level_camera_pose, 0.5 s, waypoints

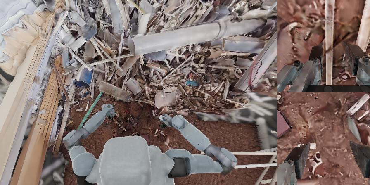R 176 1353 303, -33 93 19, 50 0 87, 61. L -276 1480 384, -2 100 3, 66 0 75, 29. Camera 1522, -1 91 41, 100 1 0
R544838326467593519550500587061 L431870346498600503566500575029

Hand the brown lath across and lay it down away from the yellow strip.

R544838326467593519550500587060 L431877345498600502566500575030
